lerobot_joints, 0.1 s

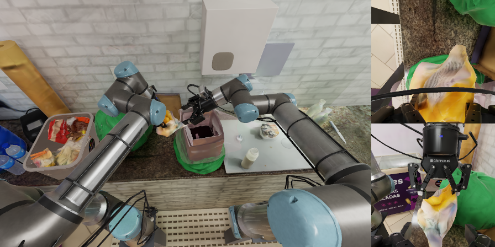R joints 94 -98 110 -104 -35 94, 404 71 370, -3 82 -57, 100 3 0, 87. L joints 63 -104 106 -101 -108 60, 404 161 341, 1 -35 -94, 100 3 0, 66. Camera -116 73 967, 62 -2 -78, -4 -100 -1
{"right_j1.pos": 93.9, "right_j2.pos": -98.5, "right_j3.pos": 110.0, "right_j4.pos": -104.4, "right_j5.pos": -34.7, "right_j6.pos": 93.9, "right_grip.pos": 99, "left_j1.pos": 62.9, "left_j2.pos": -104.1, "left_j3.pos": 105.9, "left_j4.pos": -101.4, "left_j5.pos": -107.8, "left_j6.pos": 59.6, "left_grip.pos": 75}

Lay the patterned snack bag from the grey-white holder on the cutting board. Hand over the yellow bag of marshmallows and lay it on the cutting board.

{"right_j1.pos": 95.9, "right_j2.pos": -97.9, "right_j3.pos": 110.0, "right_j4.pos": -107.7, "right_j5.pos": -36.8, "right_j6.pos": 97.0, "right_grip.pos": 100, "left_j1.pos": 62.9, "left_j2.pos": -104.2, "left_j3.pos": 105.8, "left_j4.pos": -101.2, "left_j5.pos": -107.8, "left_j6.pos": 59.7, "left_grip.pos": 74}
